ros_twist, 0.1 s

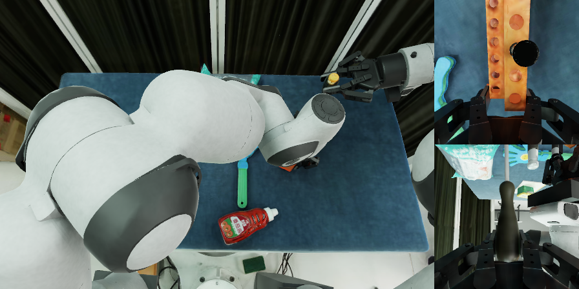R 539 -241 277, -10 93 -34, -99 -12 -2, 28. L 403 -188 61, 1 0 -100, -37 -93 0, 42. Camera 118 8 866, 37 3 -93, 8 -100 0

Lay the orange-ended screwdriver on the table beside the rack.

right_twist: {linear: {x: 0.001, y: -0.007, z: -0.003}, angular: {x: -0.09, y: -0.01, z: -0.01}}
right_gripper: {position: 0.000}
left_twist: {linear: {x: 0.000, y: 0.000, z: 0.000}, angular: {x: 0.00, y: 0.00, z: 0.00}}
left_gripper: {position: 0.009}
